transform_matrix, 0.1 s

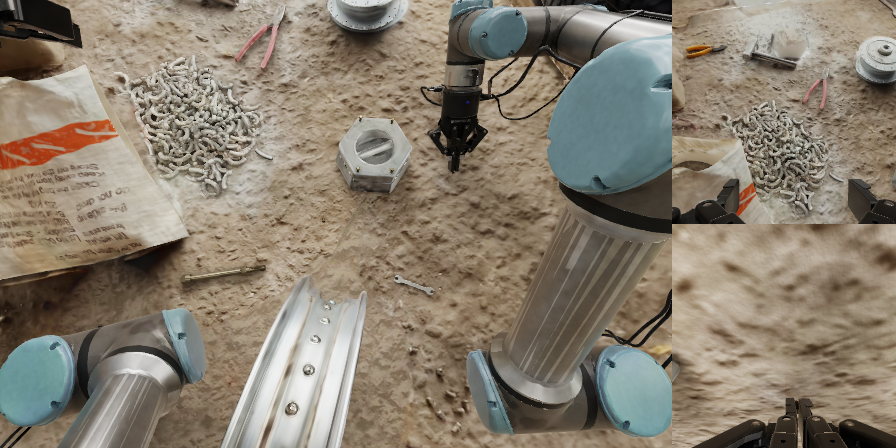R 442 -263 33, -70 -7 -72, 10 -100 0, 6. L 382 343 450, 51 0 -86, 1 -100 1, 88. Camera 72 3 770, 29 0 -96, 2 -100 0
right matrix: 0.712 0.100 -0.695 0.442 0.071 -0.995 -0.070 -0.263 -0.698 0.000 -0.716 0.033; gripper: 0.006
left matrix: 0.860 0.008 0.510 0.382 0.011 -1.000 -0.002 0.343 0.510 0.007 -0.860 0.450; gripper: 0.088

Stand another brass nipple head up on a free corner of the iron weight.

right matrix: 0.779 0.220 -0.587 0.441 0.265 -0.964 -0.010 -0.258 -0.568 -0.148 -0.809 0.056; gripper: 0.000
